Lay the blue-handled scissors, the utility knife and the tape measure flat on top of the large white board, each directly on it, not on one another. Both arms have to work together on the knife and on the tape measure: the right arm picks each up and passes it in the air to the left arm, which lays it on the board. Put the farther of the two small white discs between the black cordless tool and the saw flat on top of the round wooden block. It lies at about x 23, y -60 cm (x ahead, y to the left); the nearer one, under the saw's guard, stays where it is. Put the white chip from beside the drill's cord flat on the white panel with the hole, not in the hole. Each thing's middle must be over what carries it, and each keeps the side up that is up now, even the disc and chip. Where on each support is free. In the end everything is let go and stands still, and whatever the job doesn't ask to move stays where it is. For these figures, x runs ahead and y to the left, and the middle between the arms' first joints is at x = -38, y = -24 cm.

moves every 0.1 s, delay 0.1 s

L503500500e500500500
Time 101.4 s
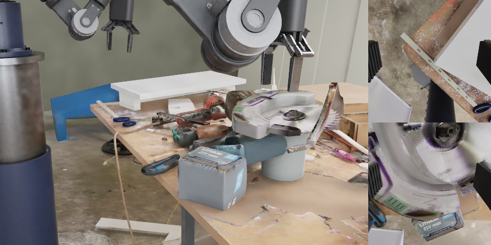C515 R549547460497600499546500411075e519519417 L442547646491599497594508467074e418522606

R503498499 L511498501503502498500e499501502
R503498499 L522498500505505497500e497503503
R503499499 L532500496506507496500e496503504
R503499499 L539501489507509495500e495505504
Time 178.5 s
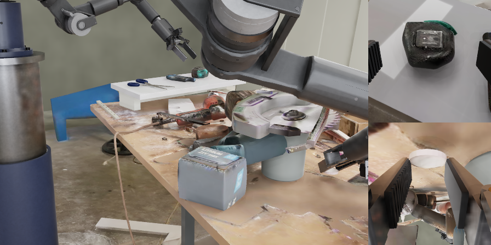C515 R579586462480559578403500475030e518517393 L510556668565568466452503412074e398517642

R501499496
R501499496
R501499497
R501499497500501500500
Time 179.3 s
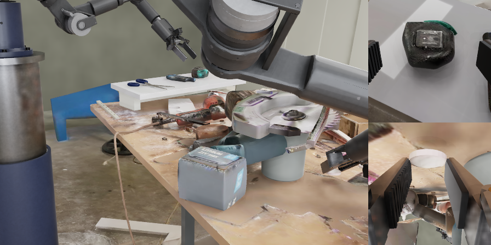C515 R579585459480559578403499476030e518516391 L510556668565568466452503412074e398517642

R501499498
R501499498
R501499498
R501499498
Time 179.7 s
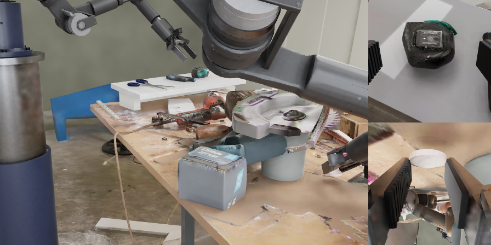C515 R579585459480559578403499476030e518516391 L510556668565568466452503412074e398517642

R501499497
R501499498
hold
hold
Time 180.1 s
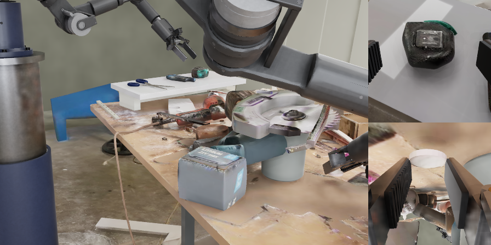C515 R579585458480559578403499476030e518515391 L510556668565568466452503412074e398517642

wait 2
R503489495498496496500e502495495
R509461482495484486500e514474490
R516429461491471477500e525449485
R519409440487466473500e527432479
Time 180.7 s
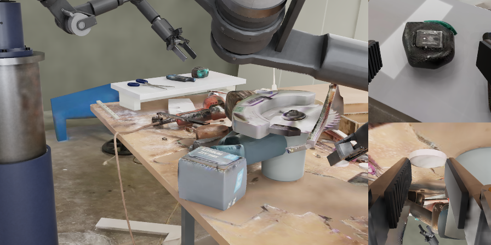C515 R580575452475566571410511458030e522508388 L510556668565568466452503412074e398517642

R518403429486469475500e519430474
R510418430487476481500e510440475
R506446453492486489500e504461483
R504477481497496495500e501483493
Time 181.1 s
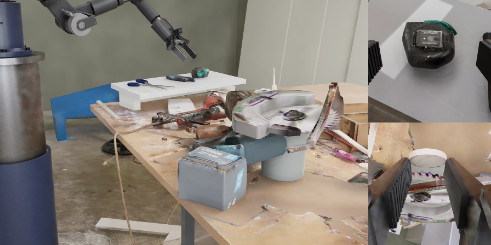C515 R585542427473584548440524424030e529484380 L510556668565568466452503412074e398517642

R502494498
hold
hold
hold
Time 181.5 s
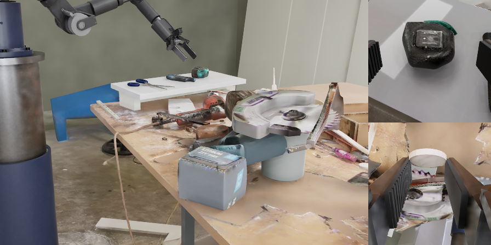C515 R586537422475586544444524421030e529481378 L510556668565568466452503412074e398517642

R498500505499496500500e502499505
R491502520498487498500e505500513
R482502541497475495500e507503522
R472502555495463492500e510503532
R463500566493454491500e511501542
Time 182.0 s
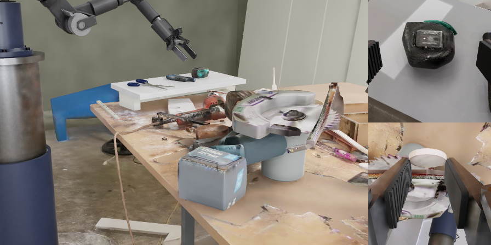C515 R581538429470588536461523411030e531481383 L510556668565568466452503412074e398517642

R455498570492447489500e512497550
R450494569491441488500e510493554
R448491561489438488500e508488558
R449489552488437488500e505484559
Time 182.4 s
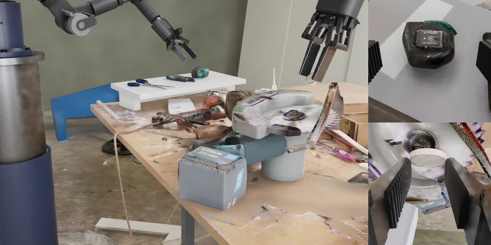C515 R560537459473596494550509414030e536479405 L510556668565568466452503412074e398517642

R453487542486439488500e502481556
R459486531485443489500e499479552
R466486523485450490500e496480546
R476487514487460491500e495482537
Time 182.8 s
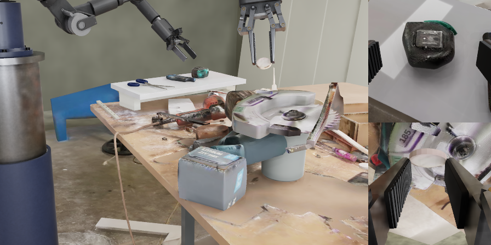C515 R542532473508593463598486486030e536472426 L510556668565568466452503412074e398517642

R483490510490470493500e496486527
R490494505494482495500e497491516
R497497502497493498500e499496506
hold
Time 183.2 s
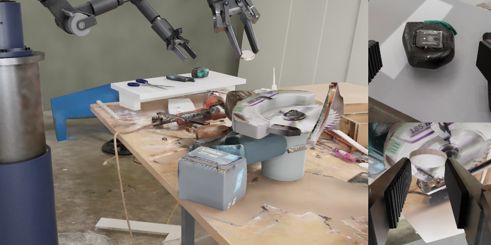C515 R536528477531586459594478525030e535467436 L510556668565568466452503412074e398517642

hold
hold
hold
R498506503499497500500e499503504
R496521511495487499500e495509516
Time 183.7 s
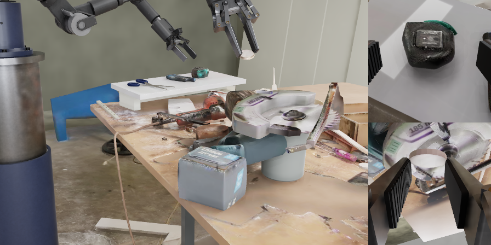C515 R536528477532586459594478527030e534467438 L510556668565568466452503412074e398517642

R492538522489475497500e489515531
R486551532485465495500e482521544
R479556541483457494500e475524551
R473554546482453494500e470525552
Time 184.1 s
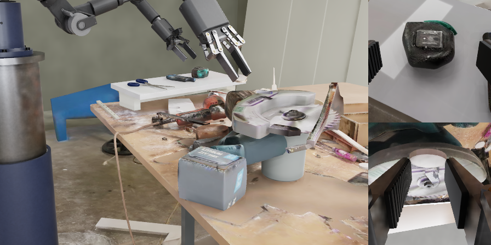C515 R533545488553576463573481566030e529473451 L510556668565568466452503412074e398517642

R469547549483452493500e467523549
R466538548485457493500e467519543
R469527540489466494500e472514533
R477516525494479496500e482508520
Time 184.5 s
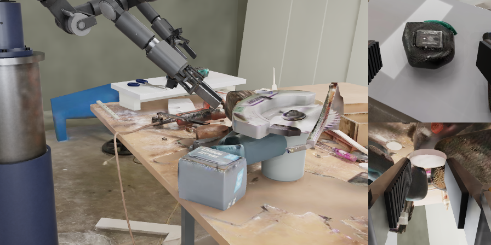C515 R522563508577563491514497599030e517481468 L510556668565568466452503412074e398517642

R490506509498492499500e492503508
R497501502
hold
hold
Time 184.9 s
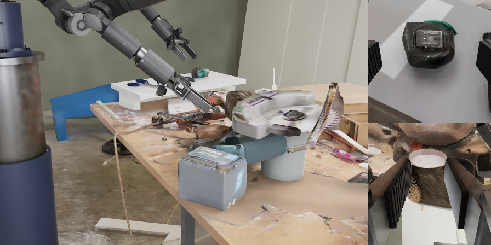C515 R518566513579562499501500600030e513483473 L510556668565568466452503412074e398517642

hold
R502506500500500499500
R504511501500500498500
R504514500
R504514500499500498500e497521494
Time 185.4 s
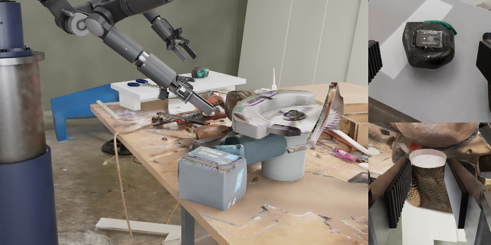C515 R519569513580560499501500600030e513485472 L510556668565568466452503412074e398517642

R504512500e497523493
R501516498
R503515499
R503511500
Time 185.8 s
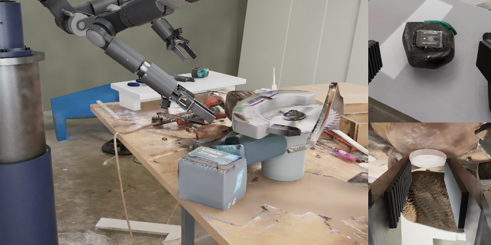C515 R521574514581559499501500600030e512492471 L510556668565568466452503412074e398517642

R501507499e498515493
R500505499e498516492
R498505498500501500515
R499501499500501500515
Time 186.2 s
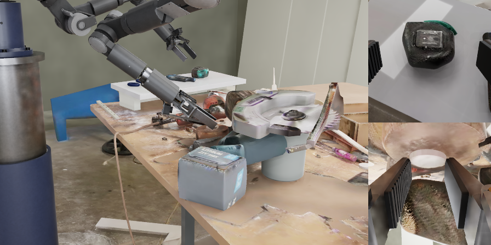C515 R522577513581559499501501600031e511496469 L510556668565568466452503412074e398517642

R499501500500500500512
hold
hold
hold
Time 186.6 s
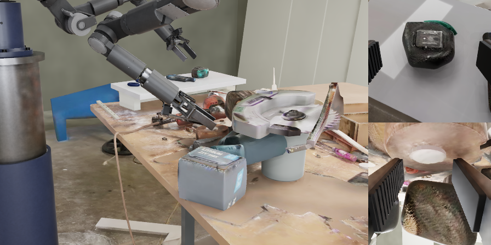C515 R521577513581559499501501600043e511497468 L510556668565568466452503412074e398517642

hold
R499489500
R497477500
R485467502501500500505
R474460502501500500505e494494511
R482476503e495499506
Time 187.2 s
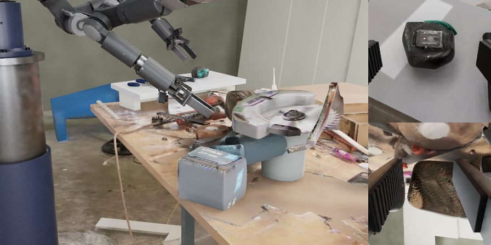C515 R517567512581558498502501600045e511493470 L510556668565568466452503412074e398517642

R494496503
hold
hold
hold
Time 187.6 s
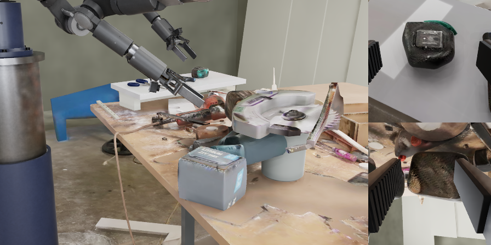C515 R514563513581559499501500600046e510493472 L510556668565568466452503412074e398517642

hold
hold
hold
hold
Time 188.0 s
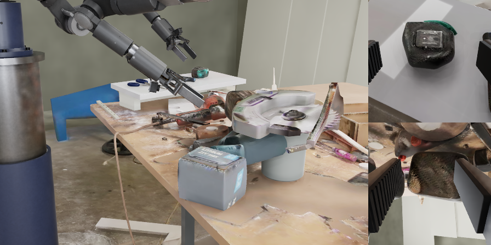C515 R514563513581559499501500600046e510493472 L510556668565568466452503412074e398517642

hold
hold
hold
hold
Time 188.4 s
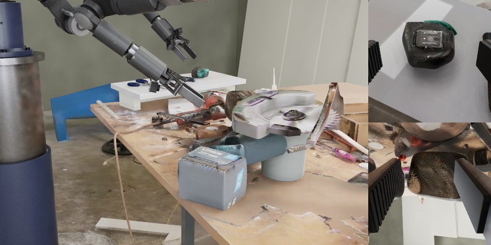C515 R514563513581559499501500600046e510493472 L510556668565568466452503412074e398517642

hold
hold
hold
hold
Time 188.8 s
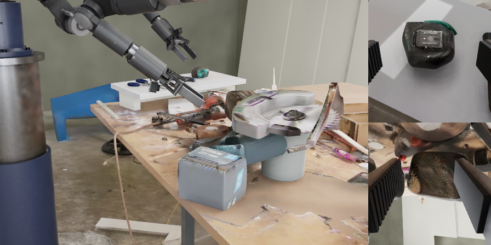C515 R514563513581559499501500600046e510493472 L510556668565568466452503412074e398517642

done
